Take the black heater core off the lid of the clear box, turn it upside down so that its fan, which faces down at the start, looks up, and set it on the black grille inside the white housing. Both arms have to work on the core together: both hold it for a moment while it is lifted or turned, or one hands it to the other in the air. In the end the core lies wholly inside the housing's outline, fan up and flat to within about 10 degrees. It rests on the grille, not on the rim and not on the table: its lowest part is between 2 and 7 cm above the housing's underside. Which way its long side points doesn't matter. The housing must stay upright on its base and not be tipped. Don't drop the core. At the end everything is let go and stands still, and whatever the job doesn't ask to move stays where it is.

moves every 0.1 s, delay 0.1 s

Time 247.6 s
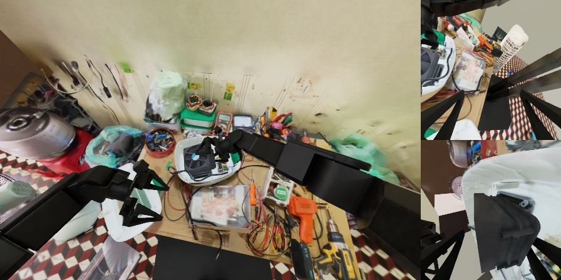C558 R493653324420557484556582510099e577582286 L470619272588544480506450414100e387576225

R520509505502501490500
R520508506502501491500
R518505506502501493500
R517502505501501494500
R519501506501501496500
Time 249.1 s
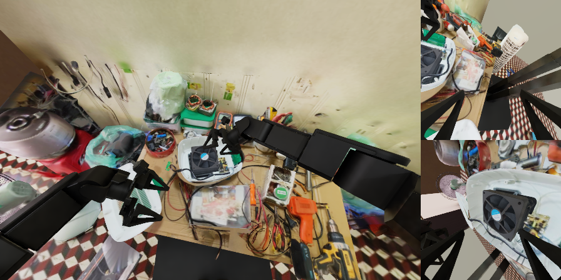C558 R503639326430570485568572513099e591574287 L470619272588544480506450414100e387576225

R531461511
R524477509
R515491505
R510499502
R509500502
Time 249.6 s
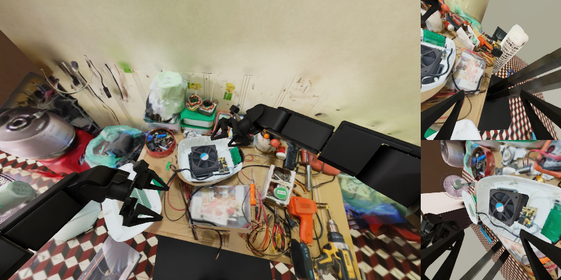C558 R510628328430570486568572515099e600569286 L470619272588544480506450414100e387576225

R509500502
R509500503
R508500502
R504500501
hold
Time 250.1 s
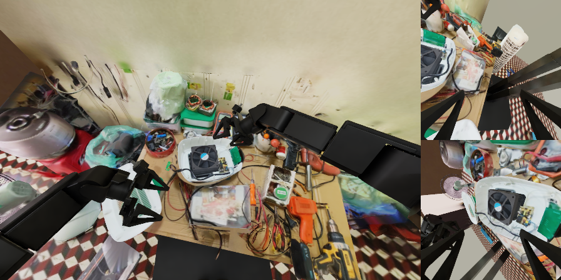C558 R512627328430570487569571513099e601568286 L470619272588544480506450414100e387576225

hold
hold
hold
hold
hold
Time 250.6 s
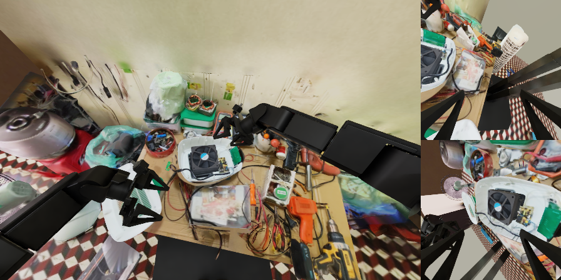C558 R512627329430570487569572513099e601568286 L470619272588544480506450414100e387576225

hold
hold
hold
hold
hold
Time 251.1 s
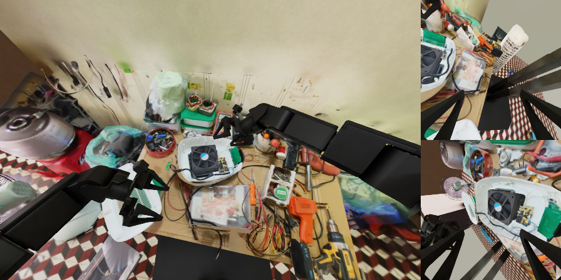C558 R512627329430570487569572513099e601568286 L470619272588544480506450414100e387576225

hold
hold
hold
hold
hold
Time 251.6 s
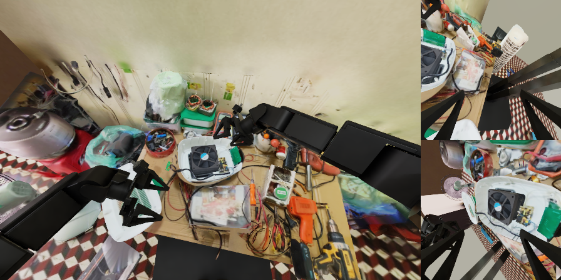C558 R512627328430570487569572513099e601568286 L470619272588544480506450414100e387576225

done
